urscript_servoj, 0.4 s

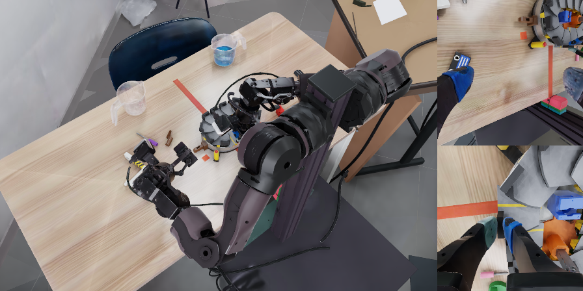R joints 38 14 -64 79 35 28 -65, 252 11 68, 2 19 -98, 99 -11 0, 6. L joints 13 -49 -15 96 -82 -13 65, 239 242 156, 41 -51 -75, -8 -84 53, 92. Camera -261 462 1105, 43 -31 -85, -59 -81 0
servoj([0.6711, 0.2519, -1.1143, 1.3744, 0.6081, 0.4801, -1.1330]) # right
rq_move(238) # right
servoj([0.2309, -0.8582, -0.2618, 1.6833, -1.4382, -0.2270, 1.1314]) # left
rq_move(1) # left

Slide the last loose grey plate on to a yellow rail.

servoj([0.7294, 0.2595, -1.1664, 1.3309, 0.6499, 0.4771, -1.0958]) # right
rq_move(255) # right
rq_move(0) # left
